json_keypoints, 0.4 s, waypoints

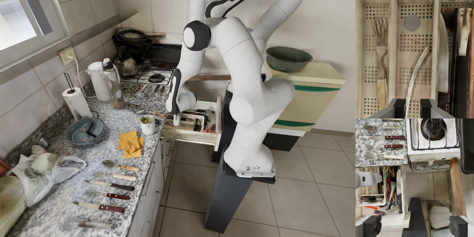R 324 -306 293, 0 1 -100, 0 -100 -1, 75. L 364 -10 -100, -1 5 -100, 8 -100 -5, 15. Camera 169 837 694, 17 -73 -67, -97 -23 0
{"right": {"points": [324.0, -306.4, 412.7, 324.2, -258.0, 293.0, 324.4, -353.4, 292.4]}, "left": {"points": [364.5, -16.3, 19.4, 365.2, -27.5, -101.3, 362.3, 7.6, -99.5]}}

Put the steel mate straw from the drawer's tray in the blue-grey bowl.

{"right": {"points": [323.9, -306.4, 413.3, 324.3, -256.7, 293.6, 324.5, -354.4, 293.0]}, "left": {"points": [369.2, -17.6, 0.0, 369.2, -26.5, -121.0, 367.0, 8.7, -118.4]}}
